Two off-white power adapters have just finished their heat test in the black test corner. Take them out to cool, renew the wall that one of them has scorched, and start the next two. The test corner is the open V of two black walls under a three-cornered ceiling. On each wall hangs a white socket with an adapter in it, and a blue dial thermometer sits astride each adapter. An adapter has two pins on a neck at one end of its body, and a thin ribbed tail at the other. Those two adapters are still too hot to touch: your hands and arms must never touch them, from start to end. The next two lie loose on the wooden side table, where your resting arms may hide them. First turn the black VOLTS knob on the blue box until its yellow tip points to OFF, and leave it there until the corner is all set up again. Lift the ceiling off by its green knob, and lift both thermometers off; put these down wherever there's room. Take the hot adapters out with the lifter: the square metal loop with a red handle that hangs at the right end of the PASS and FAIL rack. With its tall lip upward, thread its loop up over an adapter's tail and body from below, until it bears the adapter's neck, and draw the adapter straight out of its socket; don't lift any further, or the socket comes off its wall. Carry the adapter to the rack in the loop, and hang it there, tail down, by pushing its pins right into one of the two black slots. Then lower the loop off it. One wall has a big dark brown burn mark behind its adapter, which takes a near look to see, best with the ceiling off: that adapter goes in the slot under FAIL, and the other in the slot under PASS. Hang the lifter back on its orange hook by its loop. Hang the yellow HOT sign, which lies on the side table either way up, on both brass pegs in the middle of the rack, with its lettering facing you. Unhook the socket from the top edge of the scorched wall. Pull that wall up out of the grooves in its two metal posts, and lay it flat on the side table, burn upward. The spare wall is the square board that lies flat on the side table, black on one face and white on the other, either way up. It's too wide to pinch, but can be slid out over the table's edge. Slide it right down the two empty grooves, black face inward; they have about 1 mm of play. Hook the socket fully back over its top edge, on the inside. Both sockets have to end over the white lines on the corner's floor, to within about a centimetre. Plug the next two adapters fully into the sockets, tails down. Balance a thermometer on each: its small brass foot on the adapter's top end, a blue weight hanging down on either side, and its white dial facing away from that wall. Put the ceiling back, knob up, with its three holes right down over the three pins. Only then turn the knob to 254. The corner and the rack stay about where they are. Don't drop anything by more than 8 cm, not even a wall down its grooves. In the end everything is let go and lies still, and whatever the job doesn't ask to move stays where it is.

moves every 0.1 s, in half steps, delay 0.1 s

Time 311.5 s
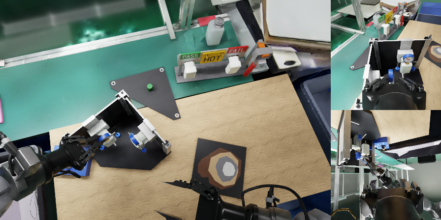C573 R494625239406526522477500403059e639605169 L457653276553569549566502425013e379562166

L499500501500500500517
hold
hold
hold
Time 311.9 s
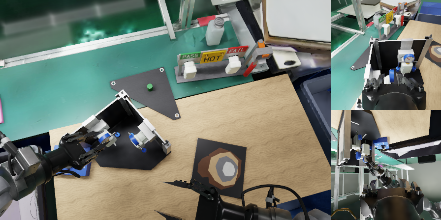C573 R494625239406526522477500403059e639605169 L456653277553569549566502425033e379561166

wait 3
L487480485
L472460472
L471456477503502506500
L481464485504506510500
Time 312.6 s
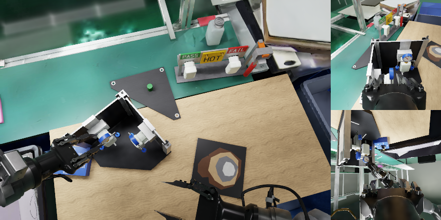C573 R494625239406526522477500403059e639605169 L453648274553570549566503425033e382557161

L497472497504512513500
L505476509506514516500
L510474520509520522500
L516472523510524526500
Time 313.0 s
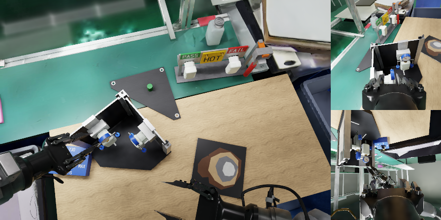C573 R494625239406526522477500403059e639605169 L452643273550572547560511421033e384554159

L518472529510526526500
L520476528509526527500
L521480529507526529500
L524484530506528527500
